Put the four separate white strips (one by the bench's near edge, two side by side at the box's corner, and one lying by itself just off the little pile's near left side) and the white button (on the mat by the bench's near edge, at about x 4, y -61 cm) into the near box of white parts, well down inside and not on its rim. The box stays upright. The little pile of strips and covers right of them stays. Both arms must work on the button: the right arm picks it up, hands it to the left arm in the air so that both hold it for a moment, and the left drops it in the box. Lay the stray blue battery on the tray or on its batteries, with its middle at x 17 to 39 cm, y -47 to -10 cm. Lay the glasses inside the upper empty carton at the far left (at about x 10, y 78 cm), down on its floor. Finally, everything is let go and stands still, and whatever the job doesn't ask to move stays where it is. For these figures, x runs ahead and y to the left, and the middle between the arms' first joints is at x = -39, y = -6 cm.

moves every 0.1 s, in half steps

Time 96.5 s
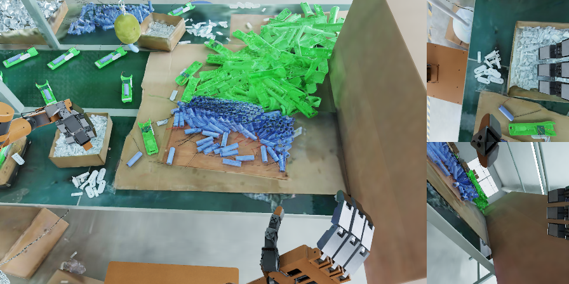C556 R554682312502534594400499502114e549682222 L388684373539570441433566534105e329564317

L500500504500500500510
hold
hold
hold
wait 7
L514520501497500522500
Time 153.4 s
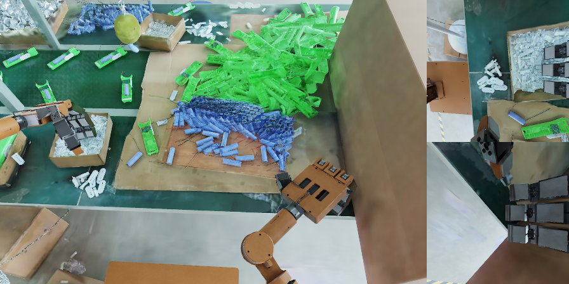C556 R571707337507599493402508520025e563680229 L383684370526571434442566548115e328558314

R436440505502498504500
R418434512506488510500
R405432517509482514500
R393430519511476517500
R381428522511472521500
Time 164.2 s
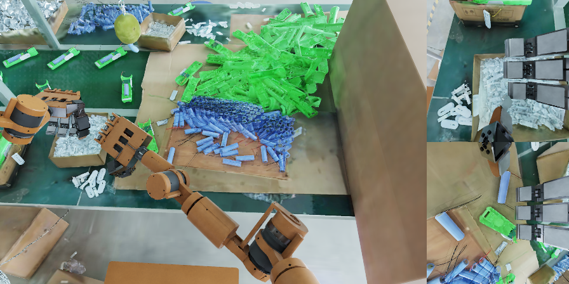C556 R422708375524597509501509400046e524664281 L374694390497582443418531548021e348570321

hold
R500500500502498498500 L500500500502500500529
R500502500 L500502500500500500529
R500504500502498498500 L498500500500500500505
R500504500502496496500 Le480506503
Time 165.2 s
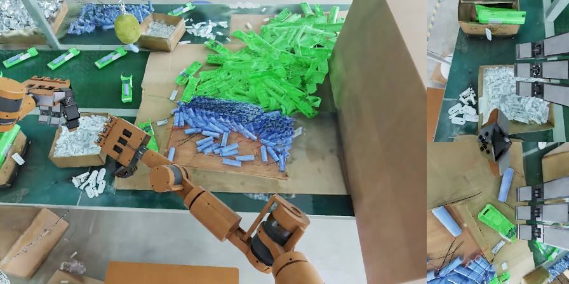C556 R422710375529595513507512401046e525662284 L370679390497582443418531549048e341559316

R500504500502494496500 L455428512
R500504500500496496505 L451438514
R500502500500498498505e483504489 L451448518
Re485506487 L473472511
R496502494 L494492502
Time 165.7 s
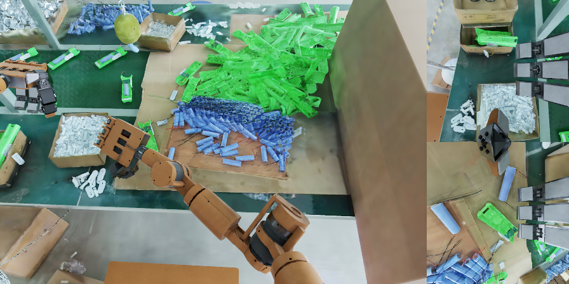C556 R422710376531594515510513401050e524661284 L359666394497583444418530548048e333551310

hold
hold
hold
R502502500
R502504500
R502504500
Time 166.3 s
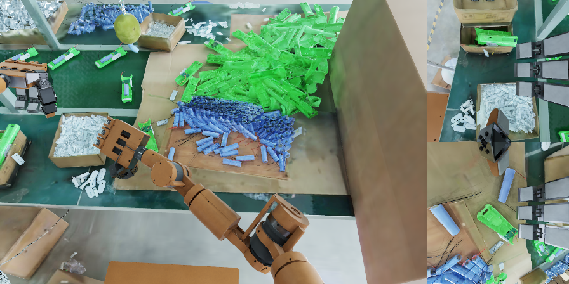C556 R422710375531594515510513401050e524661284 L359666394497583444418531548048e333551310

R502504500
R504504502
Re490504491
R500504500e488504491
R498506498
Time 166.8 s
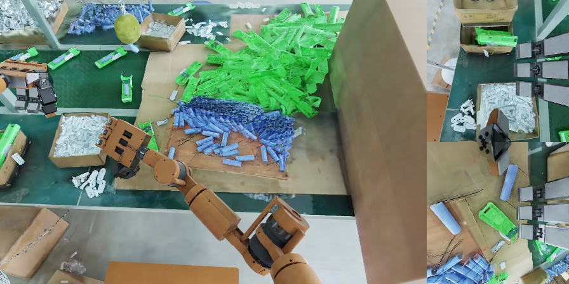C556 R423711376531594515510513401050e523662283 L359666394497583444418531548048e333551310

R498504498
R500504500
R500506500
R500504498
R500502498
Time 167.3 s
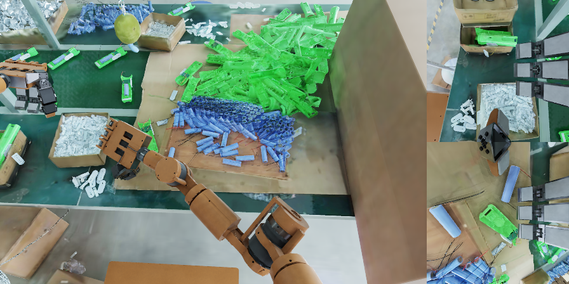C556 R423713376531594515510513401050e523662283 L359666394497583444418531548048e333551310

R500504500
R500506500
R500506500
R500504500
R498502500
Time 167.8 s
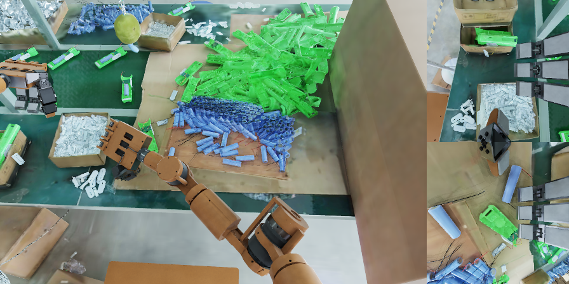C556 R423714376531594515510513401050e523662283 L359666394497583444418531548048e333551310

R498504500
R500504498
R500504498
R500506500
R500500500
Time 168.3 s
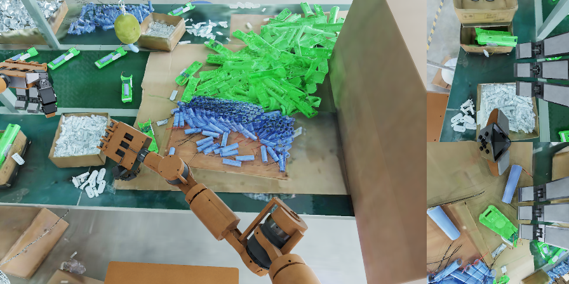C556 R423715376531594515510513401050e522662283 L359666394497583444418531548048e333551310

R500500500
hold
hold
R500502500500500500487
R500502498500500498487
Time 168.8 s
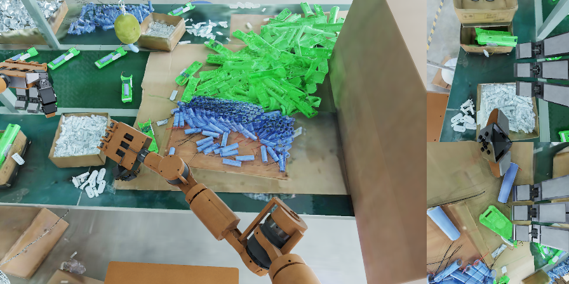C556 R423715376531594515510512401037e522662283 L359666394497583444418531548048e333551310

R500506498500500500493
R500508502500500500491
R498508498498500500492
R500508500500500500490
R500504500500500500491
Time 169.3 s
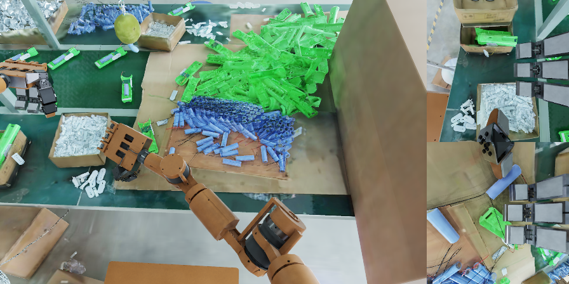C556 R423716376531594515510513401012e521661283 L359666394497583444418531548048e333551310

R500500500500500500490
R502502500500500500505
hold
hold
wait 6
R500496500
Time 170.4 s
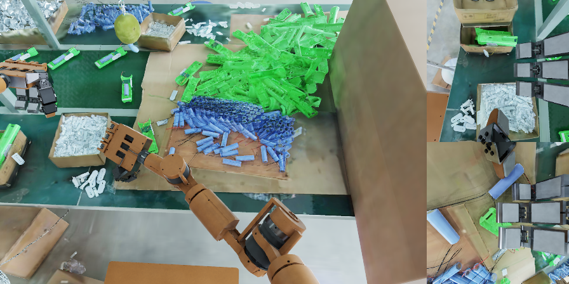C556 R423717376531594515510512401006e521662283 L359666394497583444418531548048e333551310

R498492500
R500482502
R500474502
R504464504
R504456504
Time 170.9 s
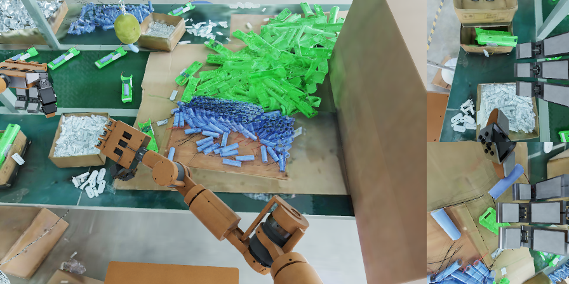C556 R422711375530594513510510401006e524662284 L359666394497583444418531548048e333551310

R504466506
R504482504
R502492502
hold
hold
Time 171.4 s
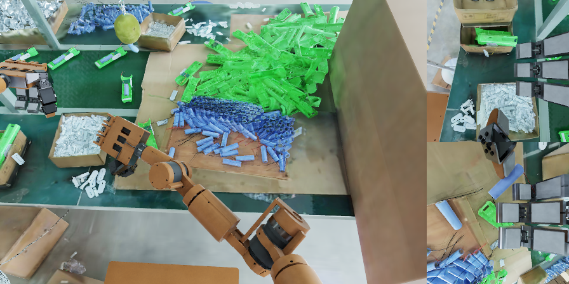C556 R423707376532594515510512401006e524662283 L359666394497583444418531548048e333551310

hold
R520490503
R540480508
R567474517502504498500
R583470522
R597474525502504500500e572508504
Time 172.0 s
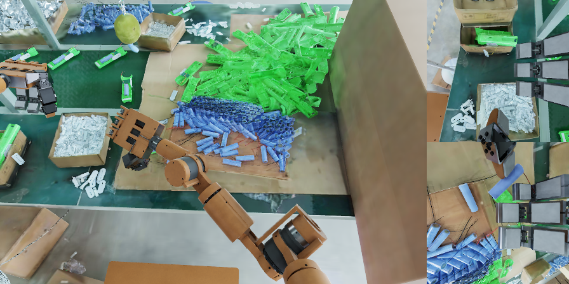C556 R438701379532594514509512401006e533665281 L359666394497583444418531548048e333551310

R608478529500506500500
R616488534
R618496536500504500500
R616506540500506500500
R614514544498508500500
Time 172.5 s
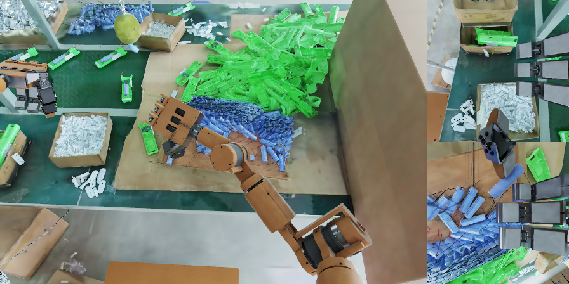C556 R468699388533594513504513401006e553664283 L359666394497583444418531548048e333551310

R596514537498506502500
R582518530e542486506
R555526517
R537532512
R516518505
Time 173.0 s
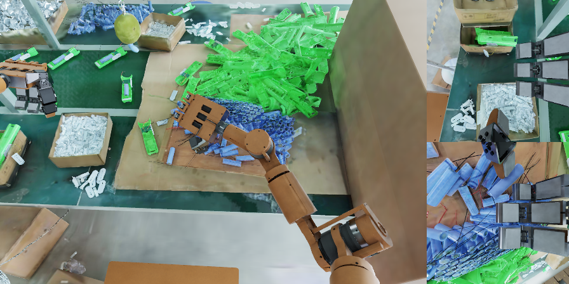C556 R485705395533594513502513401006e561662284 L359666394497583444418531548048e333551310

R500504498
hold
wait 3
R500502500
R500504500
R500506500
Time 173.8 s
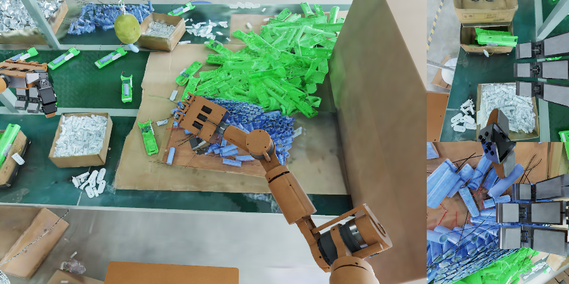C556 R485706395533594512502512401006e561662284 L359666394497583444418531548048e333551310

R500504500
R500504500
R500504500
R500506500
hold
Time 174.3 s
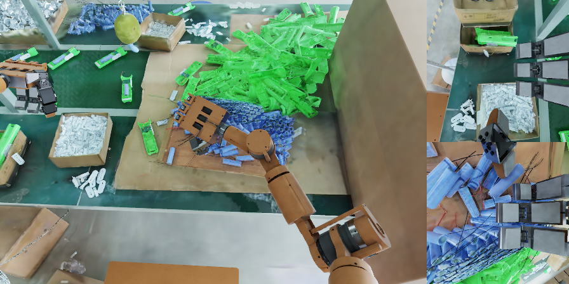C556 R485707395533594512502513401006e560662284 L359666394497583444418531548048e333551310

R500502500
R500504500
R500506500
R500506498
hold
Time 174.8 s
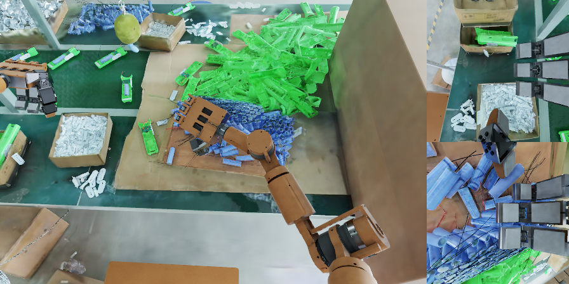C556 R485708395533594512502512401006e560662284 L359666394497583444418531548048e333551310

R500504500
R500506500
R500506500
R500504500
R500504500
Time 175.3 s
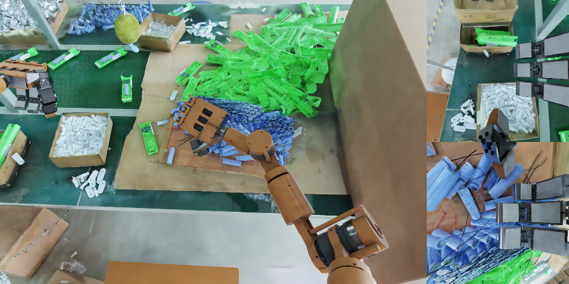C556 R485709395533594512502513401006e559663284 L359666394497583444418531548048e333551310

R500506500
R500506500
R500504500
R500504500
Re490506494
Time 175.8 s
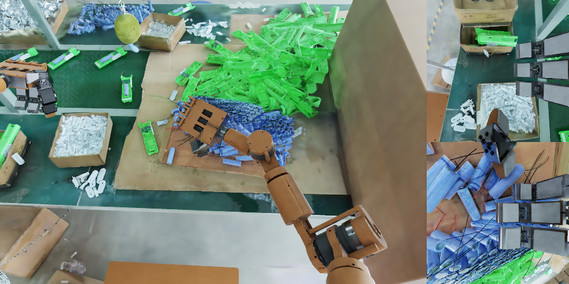C556 R485710395533594512502513401006e558663284 L359666394497583444418531548048e333551310

R498504498e490506494
R498504498
R500504500
R502506500
R500500500
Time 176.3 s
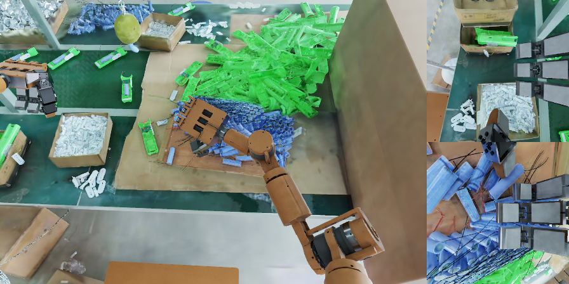C556 R485710395532594512502513401006e557663283 L359666394497583444418531548048e333551310

R500500500
hold
R500500500
R500498500
hold
R500498500500500500523
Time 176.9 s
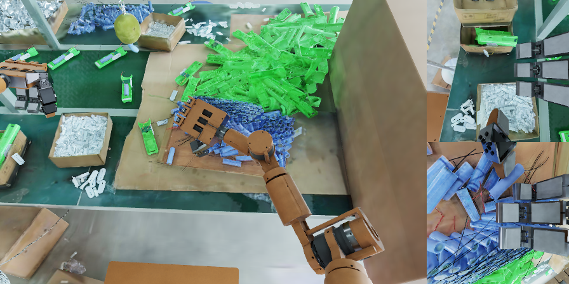C556 R485710395532594512502513401013e557663283 L359666394497583444418531548048e333551310

R500498500500500500523
R502498500500500500515
R504498498500500500508
R504490498500500500506
R504484498
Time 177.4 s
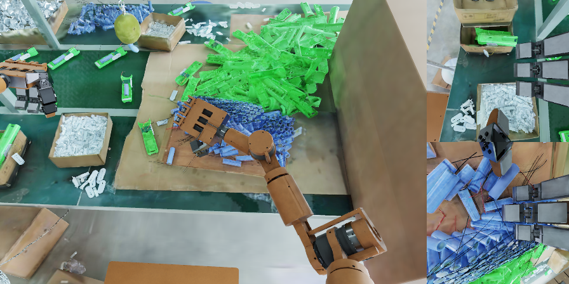C556 R485709394532594512502512401038e559663283 L359666394497583444418531548048e333551310

R506460498
R506438500
R506422498502500498505
R504416492502500498506
R501416480
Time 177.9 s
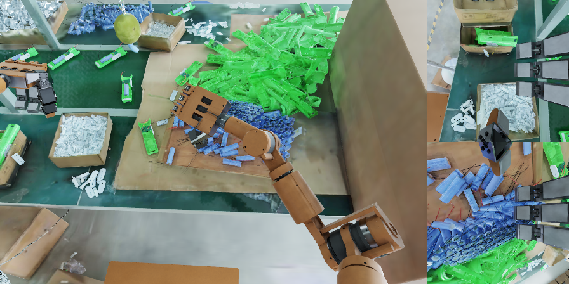C556 R485691391531594511502510401045e566660284 L359666394497583444418531548048e333551310

R502418468
R500430462
R498440462
R501468478
R502494496
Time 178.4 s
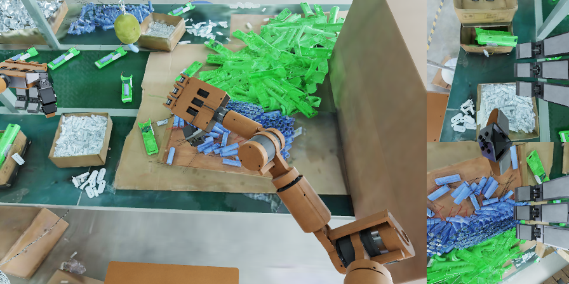C556 R484675383532594512502512401045e569660283 L359666394497583444418531548048e333551310

hold
hold
hold
hold
hold
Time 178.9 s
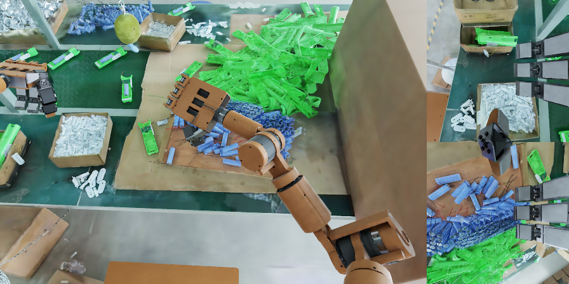C556 R484675383532594512502512401045e569660282 L359666394497583444418531548048e333551310

hold
hold
hold
hold
hold
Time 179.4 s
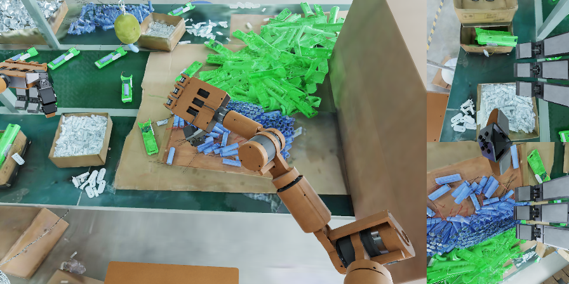C556 R484676383532594512502512401045e569660282 L359666394497583444418531548048e333551310

hold
hold
hold
hold
hold
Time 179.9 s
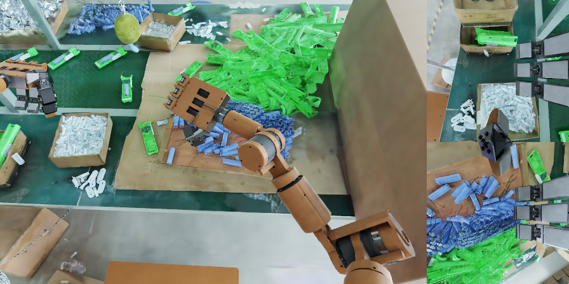C556 R484676383532594512502512401045e569660282 L359666394497583444418531548048e333551310

done
